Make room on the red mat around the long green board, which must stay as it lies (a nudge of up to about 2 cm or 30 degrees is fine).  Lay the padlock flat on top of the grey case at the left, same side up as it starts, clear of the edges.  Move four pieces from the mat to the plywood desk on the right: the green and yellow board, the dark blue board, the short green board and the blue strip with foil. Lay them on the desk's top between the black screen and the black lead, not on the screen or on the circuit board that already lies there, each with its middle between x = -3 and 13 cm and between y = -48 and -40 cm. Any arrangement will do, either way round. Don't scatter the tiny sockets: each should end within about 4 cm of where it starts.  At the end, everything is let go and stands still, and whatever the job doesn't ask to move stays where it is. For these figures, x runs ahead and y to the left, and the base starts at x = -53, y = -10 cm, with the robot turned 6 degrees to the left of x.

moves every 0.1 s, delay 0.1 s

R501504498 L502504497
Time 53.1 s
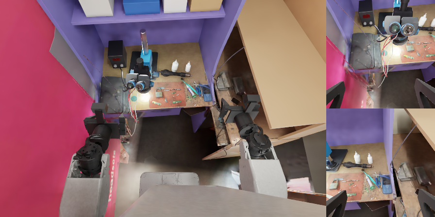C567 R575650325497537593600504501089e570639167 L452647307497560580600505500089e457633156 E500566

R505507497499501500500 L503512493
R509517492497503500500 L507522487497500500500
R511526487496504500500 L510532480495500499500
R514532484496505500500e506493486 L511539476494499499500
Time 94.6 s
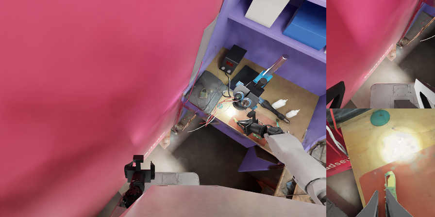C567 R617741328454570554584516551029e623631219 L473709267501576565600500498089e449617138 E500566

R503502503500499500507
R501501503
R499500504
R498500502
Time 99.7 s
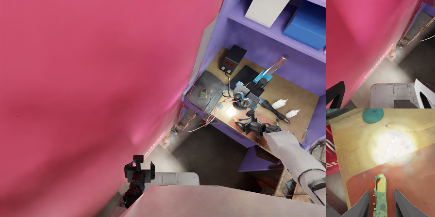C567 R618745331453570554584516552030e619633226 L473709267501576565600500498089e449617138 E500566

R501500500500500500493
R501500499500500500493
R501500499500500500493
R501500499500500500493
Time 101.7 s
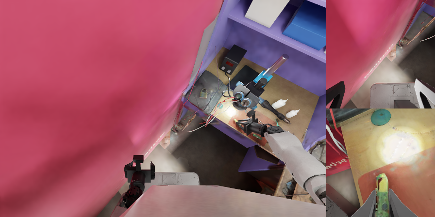C567 R617742329452570553583518553016e623631221 L473709267501576565600500498089e449617138 E500566

R502499500
R502499500
hold
R502499499500502500500
R503499498500503500500
R504499495500507499500
R506498492500511499500
R506497487499514500500
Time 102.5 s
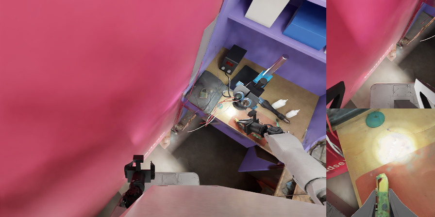C567 R618740329456570557587517546016e623632217 L473709267501576565600500498089e449617138 E500566

R507499483499516501500
R508499480499518500500
R508499480499519500500
R507499478499518501500
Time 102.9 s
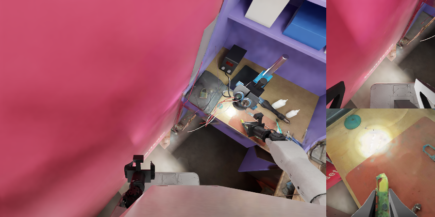C567 R625738325473571566596515523016e623632206 L473709267501576565600500498089e449617138 E500566

R505501478500518501500
R507501476500519501500
R509500475499519501500
R511500474499519501500
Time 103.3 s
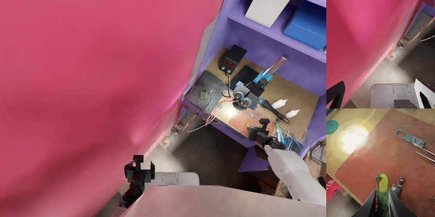C567 R631736318492570571599515496016e619633194 L473709267501576565600500498089e449617138 E500566

R512500475500519501500
R514500473500519501500
R514501472500519501500
R516501471500519501500e473505477
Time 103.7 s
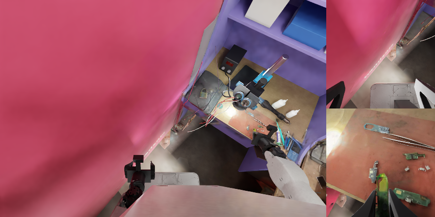C567 R638735309511571570594516469016e612634184 L473709267501576565600500498089e449617138 E500566

R518501471500519501500e472506480
R517501470500520501500
R518502469500519501500
R509502480500511501500
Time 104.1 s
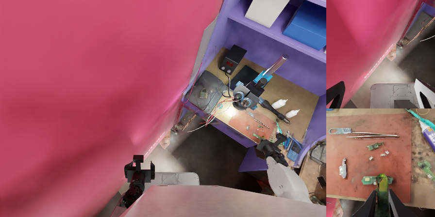C567 R647735298530570564582516445016e603636177 L473709267501576565600500498089e449617138 E500566

R512502481500511500500
R519499478500515500500
R517499482500513500500
R513502480500512501500
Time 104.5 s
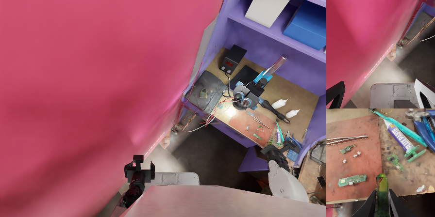C567 R655734289541570558571515431016e598636174 L473709267501576565600500498089e449617138 E500566

R519502475500514500500
R516502478500512500500
R517503478500512500500
R521502476500515500500
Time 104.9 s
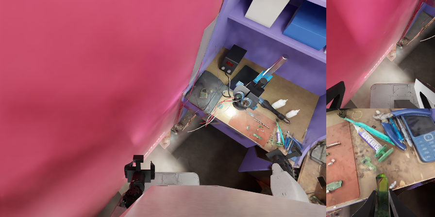C567 R662734281550570550558515420016e594637172 L473709267501576565600500498089e449617138 E500566

R518502479500513500500
R518503480500513500500
R522504477500515500500
R519504479500513500500
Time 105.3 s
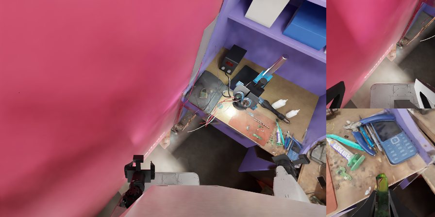C567 R670735272559570540542515411016e591638172 L473709267501576565600500498089e449617138 E500566

R520503482501512500500
R523503481501514500500
R520503483500513500500
R521504483500513500500
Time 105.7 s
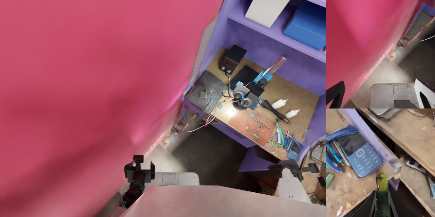C567 R681735261567570526523515404016e588639175 L473709267501576565600500498089e449617138 E500566

R524504482501515500500
R516504488501511501500e494506515
R515503491500510500500e496505515
R515506489500511501500
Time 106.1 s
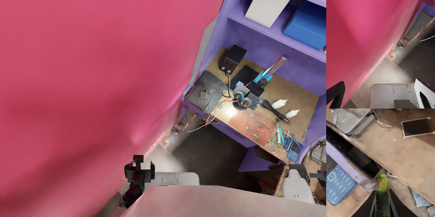C567 R689736255570570516507515401016e588641179 L473709267501576565600500498089e449617138 E500566

R518506488500512500500
R520504489501512500500
R520504490501512500500
R518504493501511500500
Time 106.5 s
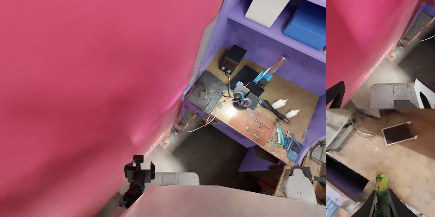C567 R696739249571570504490515402016e589642185 L473709267501576565600500498089e449617138 E500566

R512502498500507500500
R511500500500506500500
R512500498500506499500
R511501496500506499500
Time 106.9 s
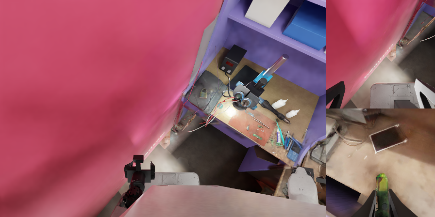C567 R699740247571570497481515403016e590643190 L473709267501576565600500498089e449617138 E500566

R508501499500504500500
R507500499501504500500
R508500499501504500500
R508500498500504500500
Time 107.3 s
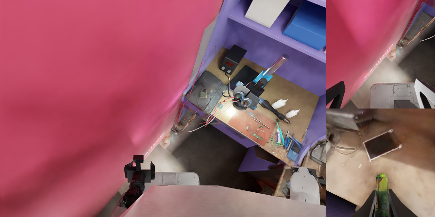C567 R702741245571570493476515404016e591643193 L473709267501576565600500498089e449617138 E500566

R506500500
R505499501500502499500
R505500500501503499500
R504500500
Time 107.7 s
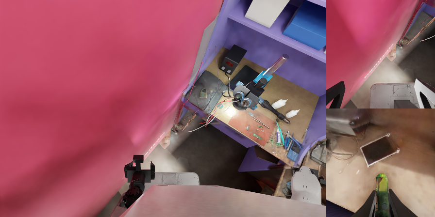C567 R704741244571570491472515405016e593643194 L473709267501576565600500498089e449617138 E500566

R502500502
R502499502
R501499502
R501499502
R501499502
R501499502
R501499501
R501499501
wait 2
R503502500
R504504499
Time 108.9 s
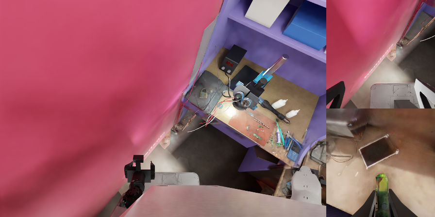C567 R704741244571570490471516406016e593643196 L473709267501576565600500498089e449617138 E500566

R504506499
R504506499
R502506499
R501505500
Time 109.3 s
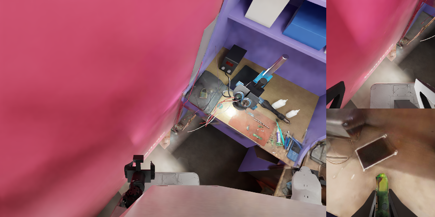C567 R706743243571570489470515406016e594643197 L473709267501576565600500498089e449617138 E500566

R501505500
R500505501
R500502501
hold
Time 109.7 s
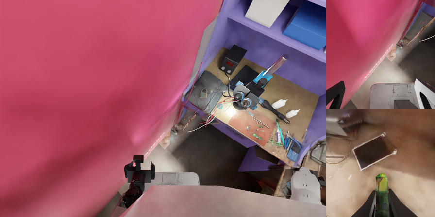C567 R706745243571570489470515406016e595643199 L473709267501576565600500498089e449617138 E500566

hold
hold
R499501501500499501514
R499501500500500501506
hold
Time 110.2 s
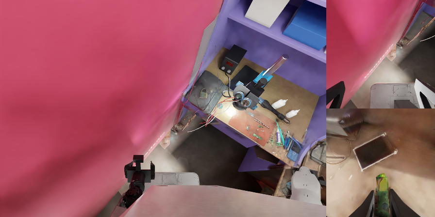C567 R706745243571570489470515406022e595643199 L473709267501576565600500498089e449617138 E500566

hold
hold
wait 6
R500495501
R500491501
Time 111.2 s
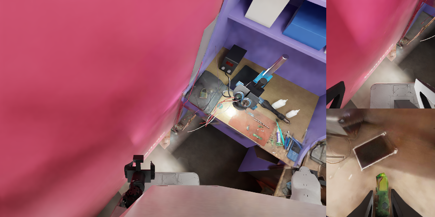C567 R706745243570570489470515406023e595643198 L473709267501576565600500498089e449617138 E500566

R490487508501499500500
R479486514502499501500
R470490516503498503500
R461499517503498505500
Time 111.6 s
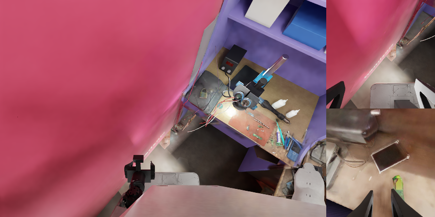C567 R705737249571570492471519406023e593644196 L473709267501576565600500498089e449617138 E500566

R461499519503498505500
R466498522503499504500
R471496527504498504500
R473497528504498504500
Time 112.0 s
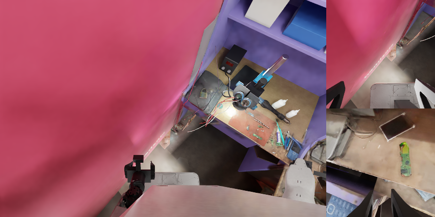C567 R692736257567574496472521406023e585645194 L473709267501576565600500498089e449617138 E500566

R481499519502499503500e483504509
R482499522502499503510e484504515
R478499530502499504510
R477497536503498504507
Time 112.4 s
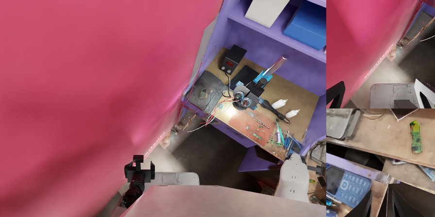C567 R685736264563577499472522407028e580646197 L473709267501576565600500498089e449617138 E500566

R484497527502498503500
R485498526502498503500
R484500528502499504500
R481500534502498505500e490502524
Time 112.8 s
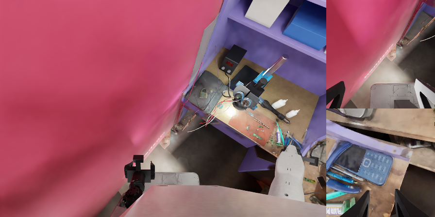C567 R679734275560580503474523406032e578647202 L473709267501576565600500498089e449617138 E500566

R484500528502498504500e490502520
R483501530501499504500
R483503530500499504500
R482503533500498505500
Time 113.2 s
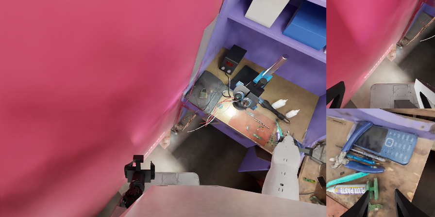C567 R674734287556583506474525407032e576647210 L473709267501576565600500498089e449617138 E500566

R488502524501498504500
R488500529501498504500
R486503531500498505500
R483505535499498507500e496497533
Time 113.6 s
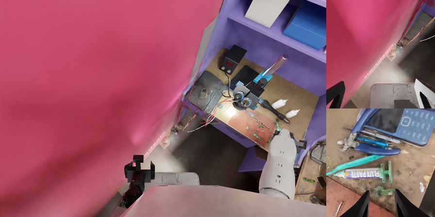C567 R669735296550586507474523406032e575647217 L473709267501576565600500498089e449617138 E500566

R482504540500497507500e496496538
R483502539500498507500
R486503530499498506500
R488506521498498506500
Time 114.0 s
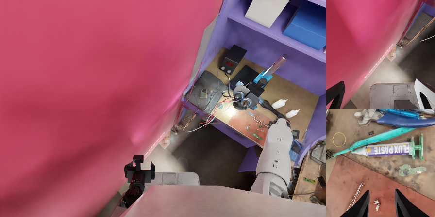C567 R663736310542590508475520405032e575646229 L473709267501576565600500498089e449617138 E500566

R490505518498498505500
R491505513497499505500
R495502512498499503500e499495519
R496502511499499503500e497495519
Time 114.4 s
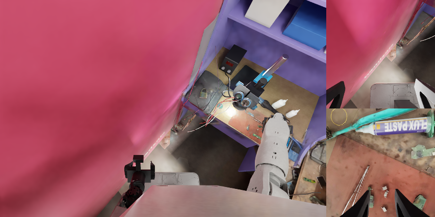C567 R658740315534594505476513404032e576644236 L473709267501576565600500498089e449617138 E500566

R495500512
R493501511499499503500
R494504507498499503500
R495504505
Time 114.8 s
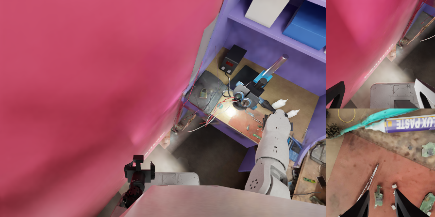C567 R657740319531595505476512404032e577643241 L473709267501576565600500498089e449617138 E500566

R496502505499499502500
R496502506
R497501504e495497510
R499499503e495498508
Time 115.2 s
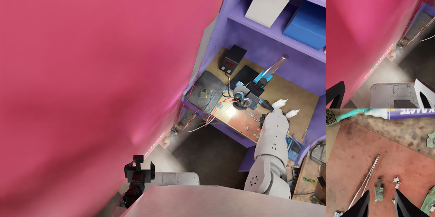C567 R656741320529596504477511403032e577642243 L473709267501576565600500498089e449617138 E500566

R498499502
R496501502
R497501501
R497501501
R497501502
R497501501
R498500502
R498500501
R498500501
R498500501
R498501501
R498501501
R498500501
R496502503
R493505504501499501500
R492506505
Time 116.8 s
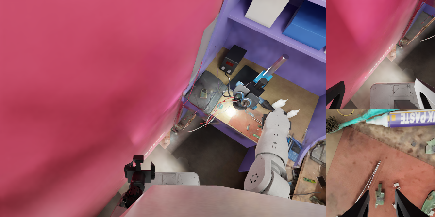C567 R658741320530595503477510403032e577641245 L473709267501576565600500498089e449617138 E500566

R493507504
R494507503501499501500
R495505503
R498504502e496498507
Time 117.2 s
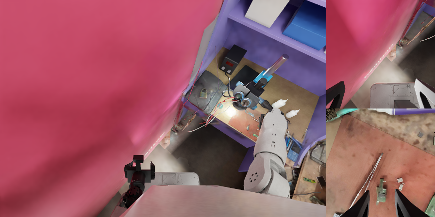C567 R655743321529596505478512403032e577641246 L473709267501576565600500498089e449617138 E500566

R499505501e497497508
R497503503
R497501502
hold
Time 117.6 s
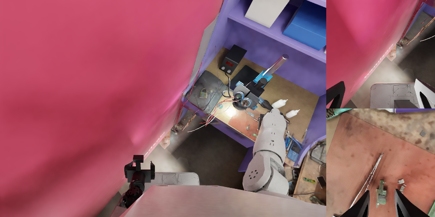C567 R655744322529596505478512403032e576640248 L473709267501576565600500498089e449617138 E500566

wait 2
R498502500
R498504500
R498504500
R498504500
R500502501
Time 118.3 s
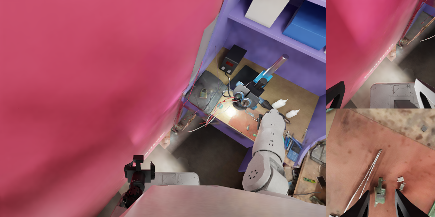C567 R654746322528596505478512403032e576640248 L473709267501576565600500498089e449617138 E500566

R500503501
R500503501
R500503501
R499503501501500501495
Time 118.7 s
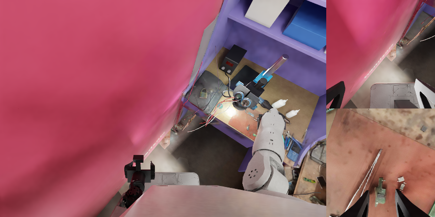C567 R654746322529596504478511403033e576640249 L473709267501576565600500498089e449617138 E500566

R499502502501500501495
R499503502501500501493
R499502503502500500493
R499502503502499500493
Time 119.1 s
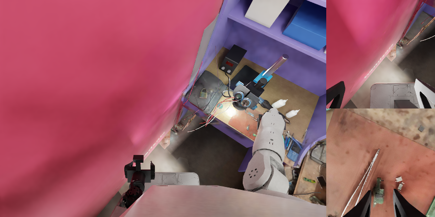C567 R654746321528596502477509403026e576640249 L473709267501576565600500498089e449617138 E500566

R499502504503499500493
R501501505503499500493
R501501506504499500493
R502500507504499500493
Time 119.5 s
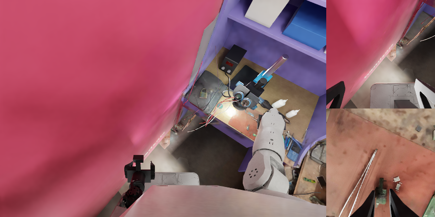C567 R654746321528596502477509403017e576640249 L473709267501576565600500498089e449617138 E500566

R501501505503500500493
R501501501500500500494
R500501500500500500495
R499502499500500500495
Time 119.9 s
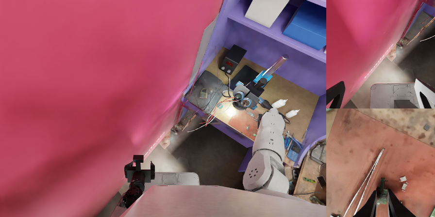C567 R654746322528596505478511403014e576640249 L473709267501576565600500498089e449617138 E500566

R499499499500500500507
R500494500
R500489500
R499486501e487501500
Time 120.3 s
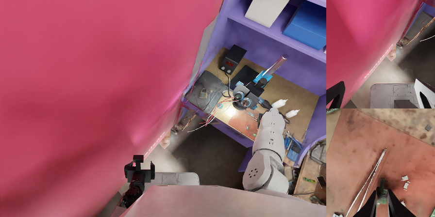C567 R654743324529596506478512403014e575640249 L473709267501576565600500498089e449617138 E500566

R499490499e488500501
R497495498
R498497500
hold
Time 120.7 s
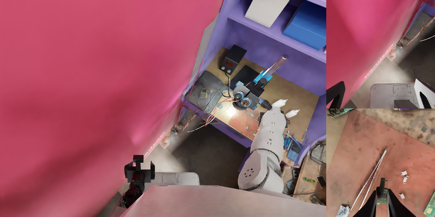C567 R654741323528596506478512403014e573640249 L473709267501576565600500498089e449617138 E500566

hold
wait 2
R503498496
R505495493501500500500
R511490485502501499500
